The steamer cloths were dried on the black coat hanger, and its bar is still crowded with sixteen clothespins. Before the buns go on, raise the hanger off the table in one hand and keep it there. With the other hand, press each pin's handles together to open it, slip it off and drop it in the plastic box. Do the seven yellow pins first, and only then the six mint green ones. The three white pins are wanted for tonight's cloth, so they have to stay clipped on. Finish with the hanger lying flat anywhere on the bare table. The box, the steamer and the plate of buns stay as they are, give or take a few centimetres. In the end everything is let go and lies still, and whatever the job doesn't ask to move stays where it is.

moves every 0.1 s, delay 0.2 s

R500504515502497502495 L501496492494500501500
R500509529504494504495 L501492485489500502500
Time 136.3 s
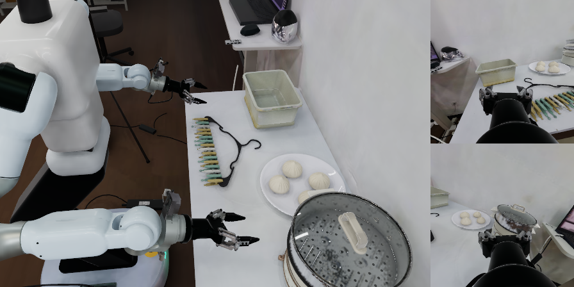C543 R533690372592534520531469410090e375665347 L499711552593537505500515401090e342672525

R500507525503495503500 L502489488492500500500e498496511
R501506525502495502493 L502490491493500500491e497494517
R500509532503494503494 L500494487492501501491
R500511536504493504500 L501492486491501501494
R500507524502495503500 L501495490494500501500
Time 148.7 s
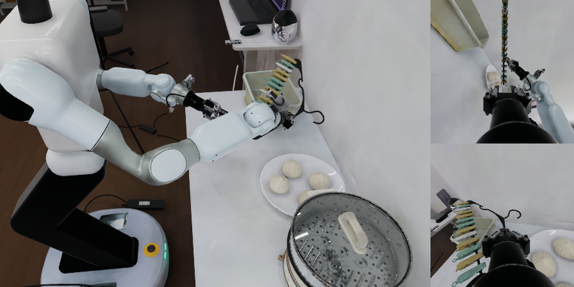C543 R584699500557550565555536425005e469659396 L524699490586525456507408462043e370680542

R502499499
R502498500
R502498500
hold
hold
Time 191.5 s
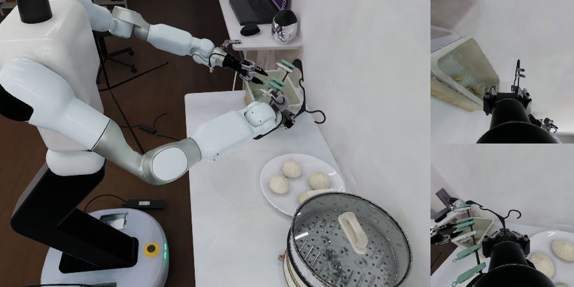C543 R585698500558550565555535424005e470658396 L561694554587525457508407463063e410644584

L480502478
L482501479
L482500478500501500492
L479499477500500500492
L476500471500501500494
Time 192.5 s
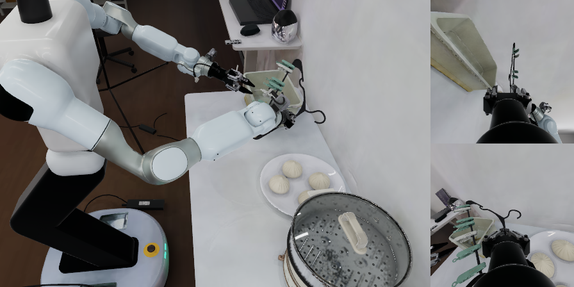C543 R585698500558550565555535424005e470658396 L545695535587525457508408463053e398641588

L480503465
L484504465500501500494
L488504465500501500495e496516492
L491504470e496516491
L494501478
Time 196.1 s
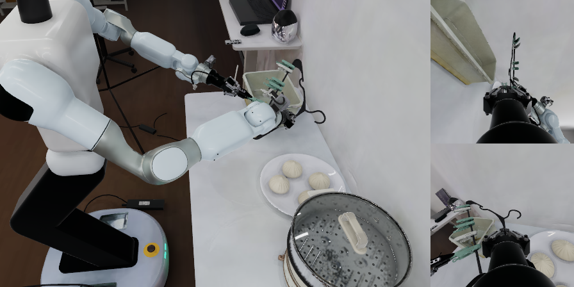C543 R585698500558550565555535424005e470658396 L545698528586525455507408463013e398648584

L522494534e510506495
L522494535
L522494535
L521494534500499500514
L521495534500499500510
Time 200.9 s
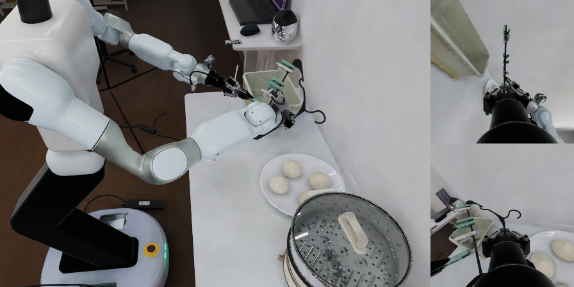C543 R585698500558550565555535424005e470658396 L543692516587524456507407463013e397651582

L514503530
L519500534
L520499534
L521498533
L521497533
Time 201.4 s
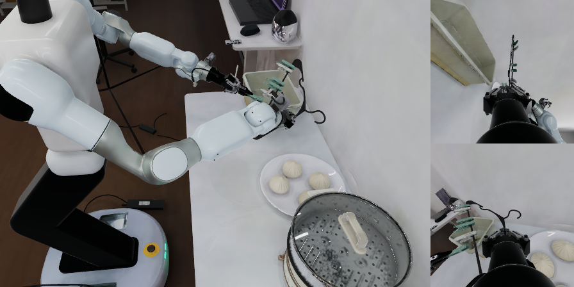C543 R585698500558550565555535424005e470658396 L545696529586525456508407463013e396650583

L521497533
L522497533
L521498533
L520498532500500500514
L519499531501500500510
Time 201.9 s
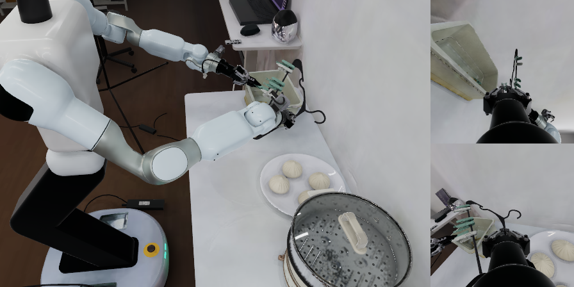C543 R585698500558550565555535424005e470658396 L555695544586525456508407463013e403650582

L513499521501499500540
L506500509500499500540
L501501501499500500530
L500501500500500500512
hold
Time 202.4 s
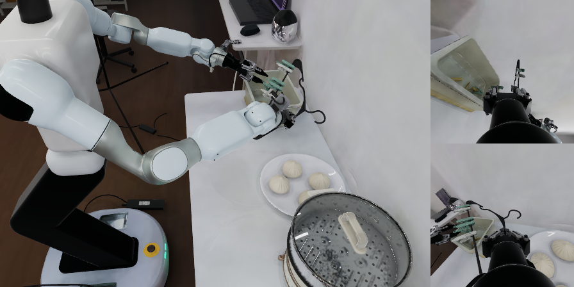C543 R585698500558550565555535424005e470658396 L561694554586525456508407463056e408650581

L500500500
L491493490
L482486480e482488512
L487488483e488489510
L489491480500502500479
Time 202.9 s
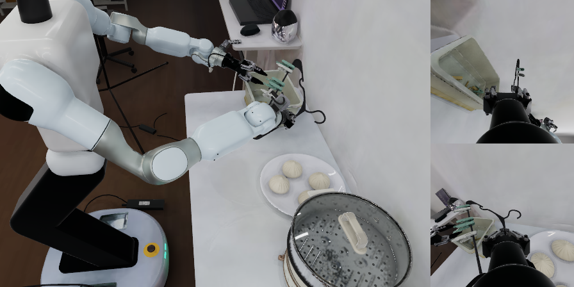C543 R585698500558550565555535424005e470658396 L559693553587525457508408463063e407649582

L488490478500500500479
L488487477500501500485
L490488480
L495492491
L499488485
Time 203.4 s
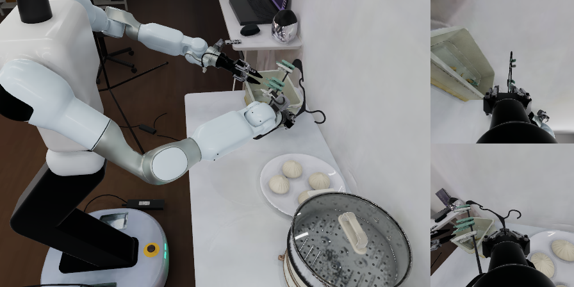C543 R585698500558550565555535424005e470658396 L554688543586525456508408463043e401645585

L502482478
L502484482
L501491492
L501498500
hold
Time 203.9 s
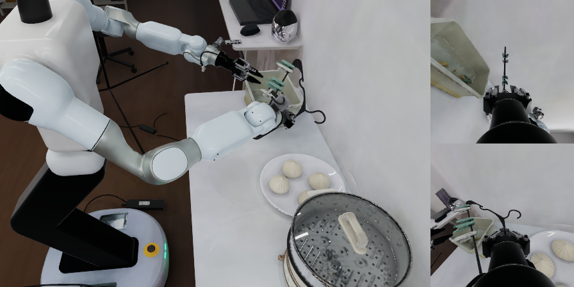C543 R585698500558550565555535424005e470658396 L553683536586525456508408463043e401645585

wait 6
L510502494
L521505488
L522508487
L520508491
L511506496500499500487
L504503498500500500487
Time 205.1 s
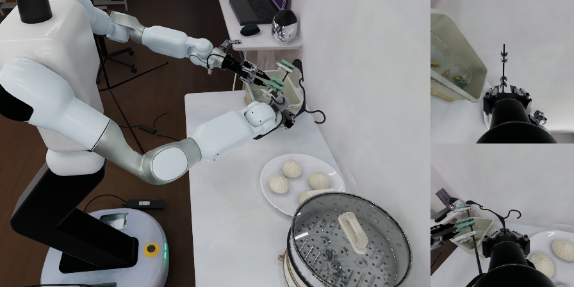C543 R585698500558550565555535424005e470658396 L561684531586525456508407463043e407649582

L500504500500500501461
L499503500500500501468
L498501500500500500481
L498501500500500500488
L486498506501500500488
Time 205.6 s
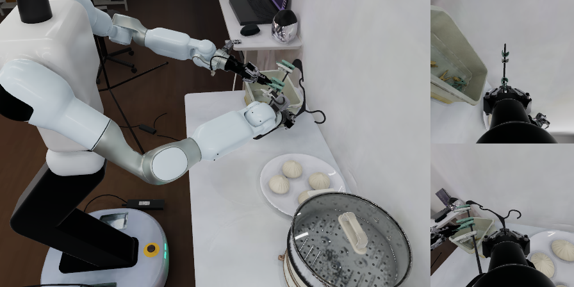C543 R585698500558550565555535424005e470658396 L563684531587525456508407463013e409650580

L475494513501500500488
L472502519
L474513519
L477519518e480496505
L495518522e494505498
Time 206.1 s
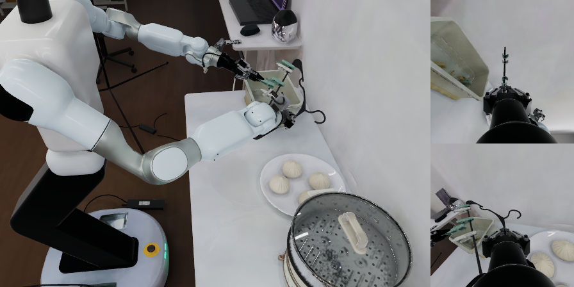C543 R585698500558550565555535424005e470658396 L554684536587524456507407463013e402646584

L511517527
L519517532
L512511521
L514509519500499501514
L521507521500500500510
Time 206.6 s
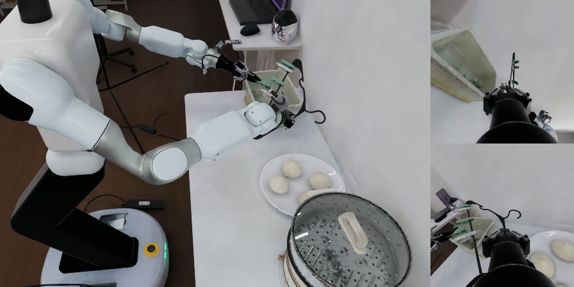C543 R585698500558550565555535424005e470658396 L555692547587525456507407463013e402648583

L518505520500500500507
L508504511500499501540
L502503504500500501540
L501502501500500500528
L501502502500500500510
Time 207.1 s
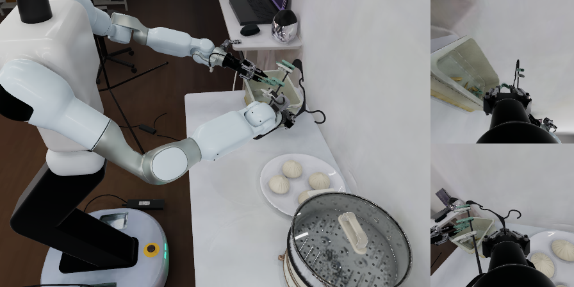C543 R585698500558550565555535424005e470658396 L561694554587525456508407463045e408650581

L500502501e502493504
L499502500e502492505
L492493495
L485483487
L483474476501501500479
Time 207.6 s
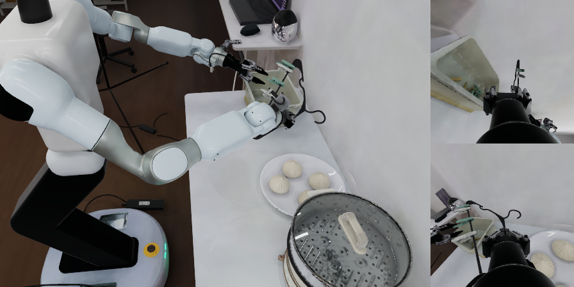C543 R585698500558550565555535424005e470658396 L561694554587525456508407463063e409648582

L483470469500501500479
L492473469500501499485
L500481473
L502490485
L501494494
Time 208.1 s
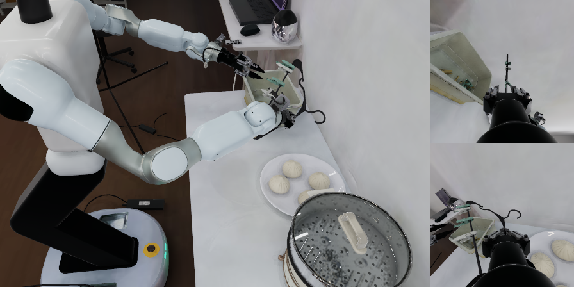C543 R585698500558550565555535424005e470658396 L556682543587525457508408462043e402643586

hold
hold
L511502495
L522505489
L523508487
L520508490
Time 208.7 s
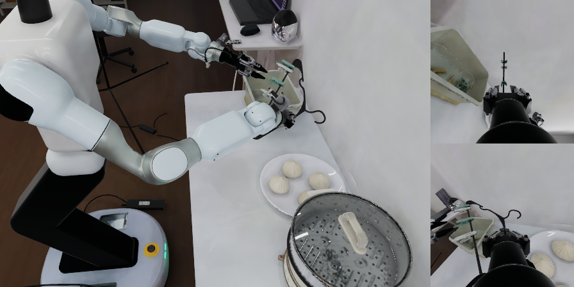C543 R585698500558550565555535424005e470658396 L559680539587524457507408463043e405645585

L512506496500500501487
L504504499500500501487
L500503501500500501461
L499503500500500500468
L499501500500500500481
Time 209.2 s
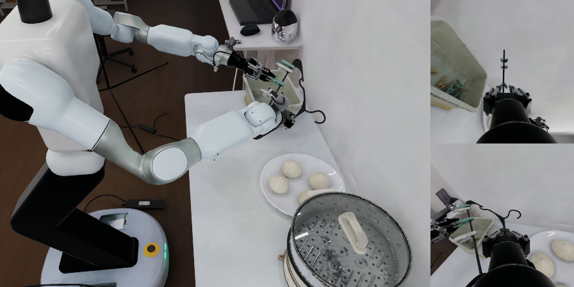C543 R585698500558550565555535424005e470658396 L566682536587525457508408463026e411649581

L498502501500500500488
L486499506500500500488
L475495512500500500488
L474503518
L478514520
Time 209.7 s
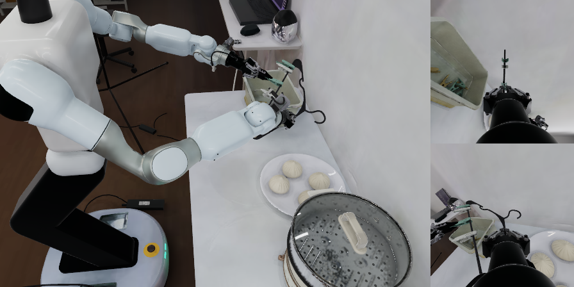C543 R585698500558550565555535424006e470658396 L562682537587525457508407463013e409648582

L486515514
L500517518e500507496
L510519522e509512491
L511519524
L511515522500499501514
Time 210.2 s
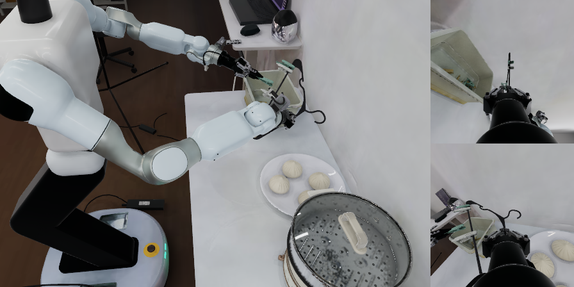C543 R585698500558550565555535424006e470658396 L556687545586524456507407463013e403646585

L513514519500500500510
L509510513500500500540
L504506507500499501540
L501501502500500500530
L500501500500500500512
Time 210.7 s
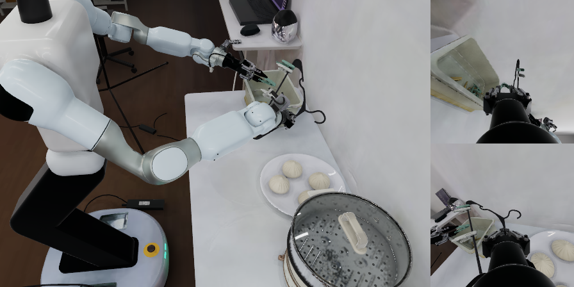C543 R585698500558550565555535424006e470658396 L561694554587525456508407463043e409649582

hold
L500501500e502494503
L501486506e501488508
L501471512
L507456516500500499479
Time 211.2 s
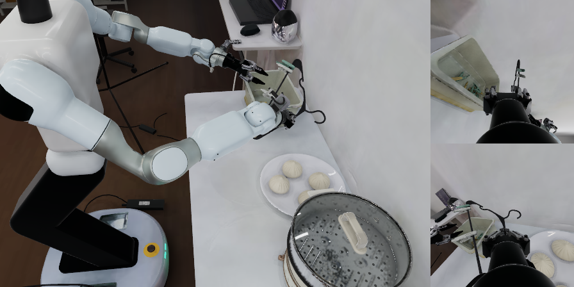C543 R585698500558550565555535424006e470658396 L561694555586525456508407463063e409648582

L512450514500500499479
L517458509500500499485
L520468504
L512486501
L504494501
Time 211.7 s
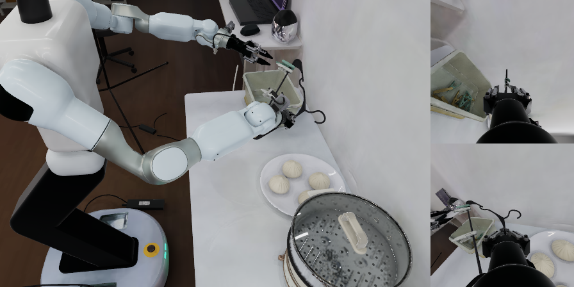C543 R585698500558550565555535424006e470658396 L566675561586525456508408462043e411641585

hold
hold
L511503495
L522506490
L523507486
L520507490
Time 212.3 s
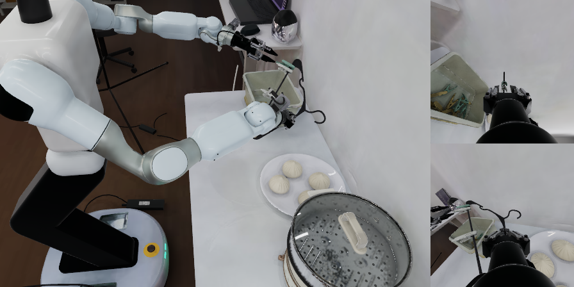C543 R585698500558550565555535424006e470658396 L571673560587525457508408463043e415642584

L512504496500500500487
L504502498500500500487e506492502
L501501501500500500461e501489506
L499501501501500500468
L499500501500500500481
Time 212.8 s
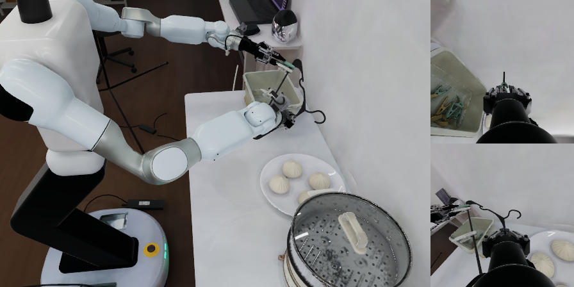C543 R585698500558550565555535424006e470658396 L578675556586524456508407463026e422643580

L498499501500500500488
L487496507500500500488
L476493513500500500488
L474504518e477486516
L477516517e483489512
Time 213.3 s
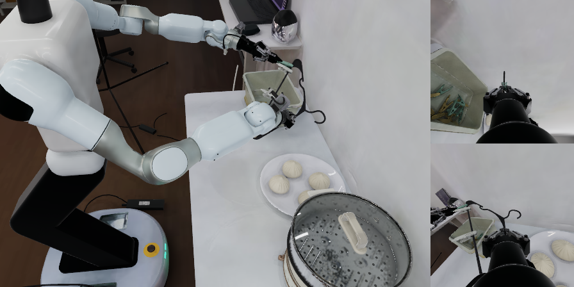C543 R585698500558550565555535424006e470658396 L574675558586525456508407463013e420641582

L484520510
L492526507
L497532505
L497535504
L498530503500499501514
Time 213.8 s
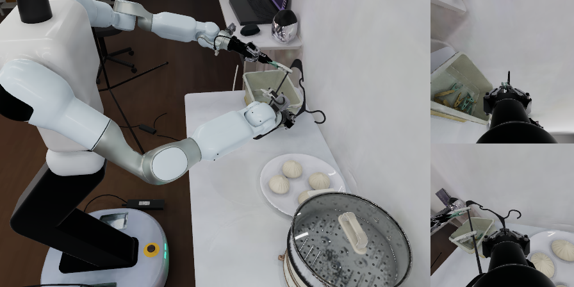C543 R585698500558550565555535424006e470658396 L567681564586524456507407463013e414639586

L499526502500499500510
L499520501500500501507
L499511501500500501540
L500502502500499500540
L500502500500500500529e503493503
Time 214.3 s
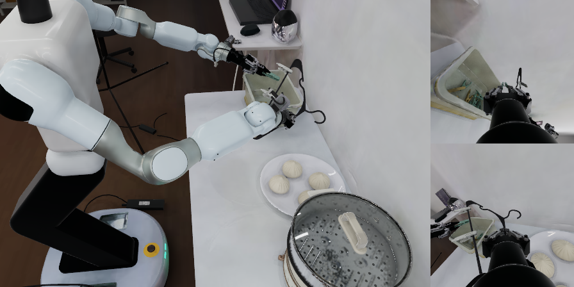C543 R585698500558550565555535424006e470658396 L566694564586525456508407463029e416643583

L500502499500500500510e503492503
L500502502
L499501502
L496491503
L493483505
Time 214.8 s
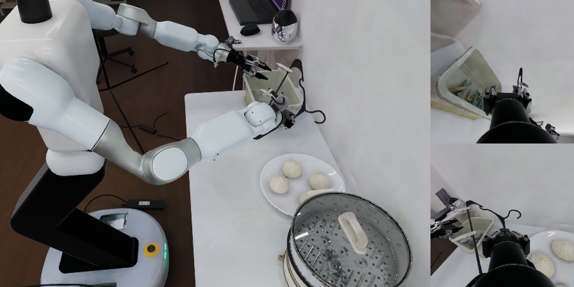C543 R585698500558550565555535424006e470658396 L566694564586525456508408463063e416641584

L492478504
L492478502
L496487500
L499496499
hold
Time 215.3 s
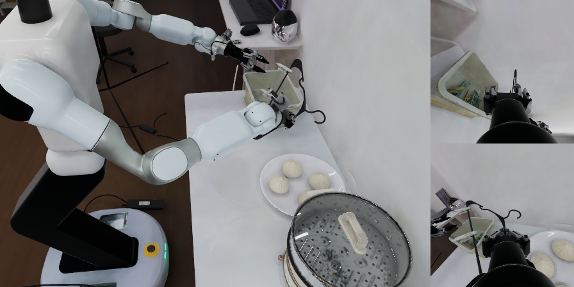C543 R585698500558550565555535424006e470658395 L563686566587525457508408463063e412637587

hold
R488501497498497499496 L488493505
R476502494497494498496 L477485511
R473504491496493498496 L473482515
R470507488495492498496e497493466 L479485509
R467507489495490497496e499489464 L484489506
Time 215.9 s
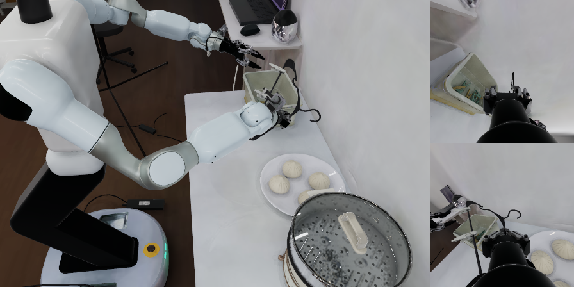C543 R579698499555550567560532427006e469658391 L557682569587525457509408463063e407633590

R467508485493490497496 L485490506
R479505488495494498496 L490492505
R477507491496493498496 L496496502
R470512491495491498496e498489475
R466515488494490498496e498486473
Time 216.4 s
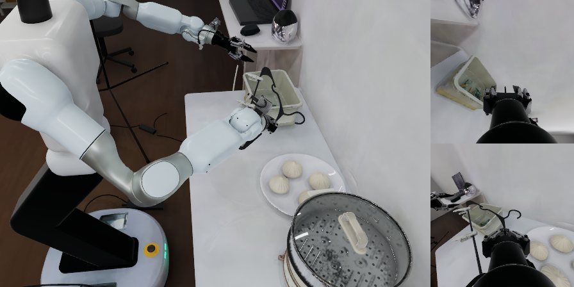C543 R564701495546554570572524435006e467656377 L550678572586525457508408463063e400626594

R478509489496493498496
R481512490496494498496
R475518491495491497496
R470522491494490497496e499488484
R480516492496494499496e502488488
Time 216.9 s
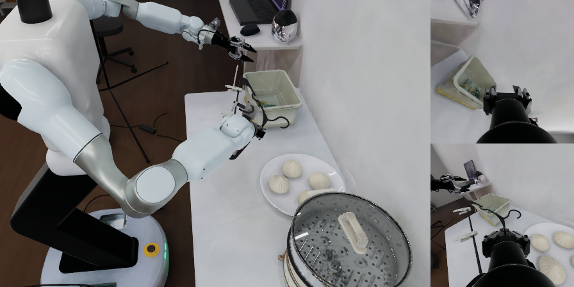C543 R550707492537558572582516445005e466652368 L549677572586525457508408463063e399626594

R484517493496493499496 Le503495501
R483523493495491497496 Le503494501
R480531492494490497496 L500502499
R486522494496494499496
R492524495496494499496
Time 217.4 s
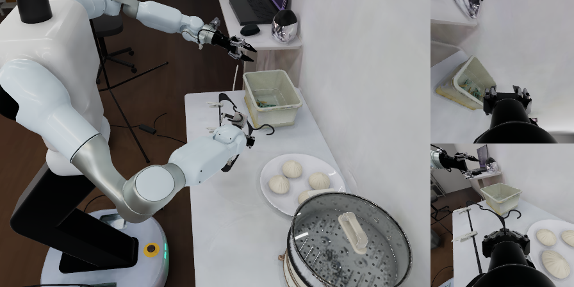C543 R538718489528563573590508458005e466649364 L550677573587525457508408463063e400625594

R492530496496492498496
R491537496495491498496
R493525499496494498496
R497525500498498499496
R498529501
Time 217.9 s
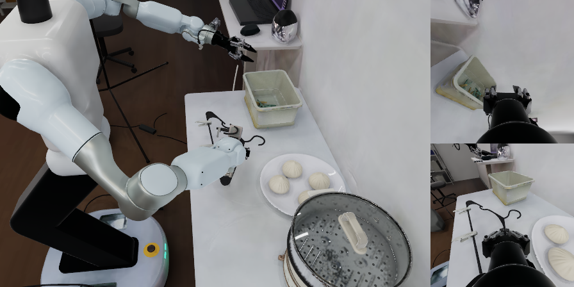C543 R532733486521567571595503470005e467649366 L550677572586525457508408463063e400625594

R496527499
R496516500
R499507501
R499506500
R499504500500500500528
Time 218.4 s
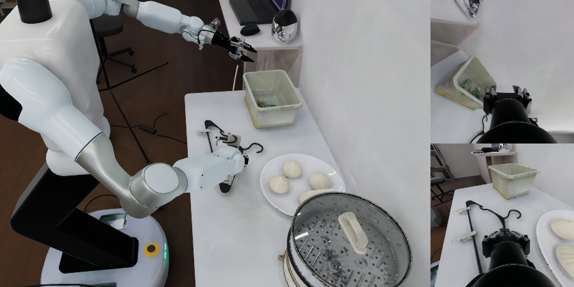C543 R532742486520568571596502471005e466652370 L550677572586525457508408463063e400625594

R499502501500500500528 Le502495501
R499501500500499500521 Le502495501
R500501500500500500506
hold
hold
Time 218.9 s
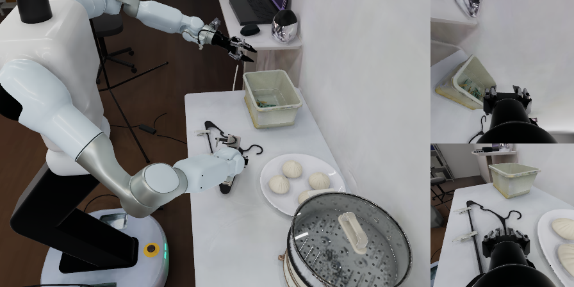C543 R532743487520568571596502471031e466653370 L550677572586525456508407463063e400624594

hold
R499490497
R498480495
R501469491
R501467489
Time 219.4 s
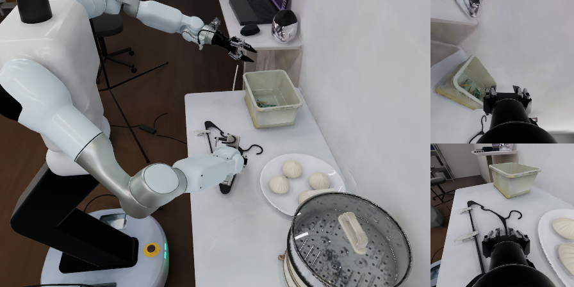C543 R530742486520568571596502471032e466652369 L550677572586525456508408463063e400624594

R502470489
R502478492
R502482494e496496491
R501484495e497497492
R501486495
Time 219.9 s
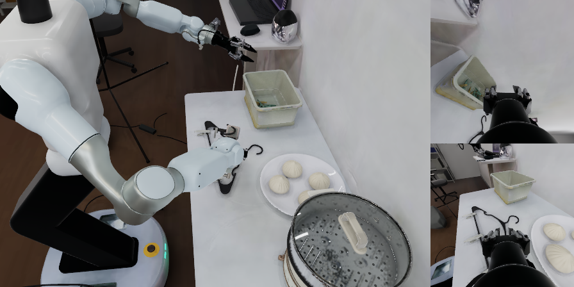C543 R530729483520568571596502471032e466647361 L550677572586525456508408463063e400623594

R501489495
R502490496
R501491497
R500491497
R501491497
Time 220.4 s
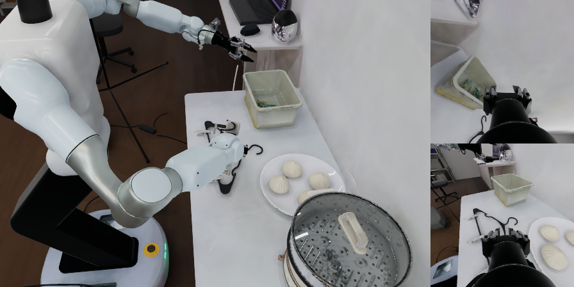C543 R530723481520568571596502471032e465645359 L550677572586525457508408463063e400623594

R502492497
R502495497
R501497498e503494499
R501499499e503494499
R502499499
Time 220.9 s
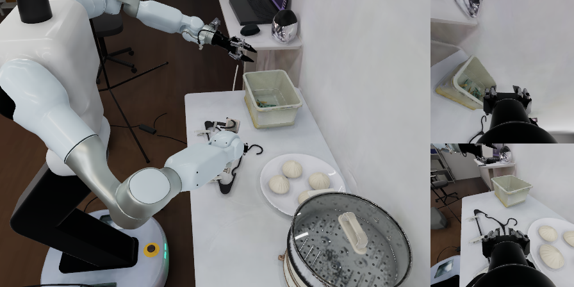C543 R529720481520568571596502471032e465644357 L550677572586525457508408463063e400623594

R502499499
hold
hold
hold
hold
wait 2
